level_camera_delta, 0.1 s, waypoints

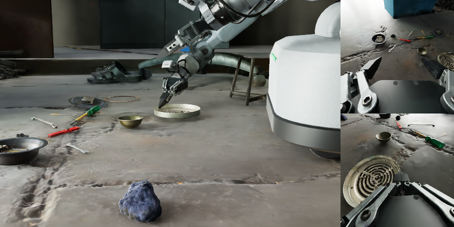R -34 278 1462, -50 65 -58, -76 0 65, 2. L -13 80 1022, -76 59 27, 30 -5 95, 101. Camera 303, 0 20 98, 100 0 0

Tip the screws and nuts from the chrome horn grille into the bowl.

R500482500500500500498
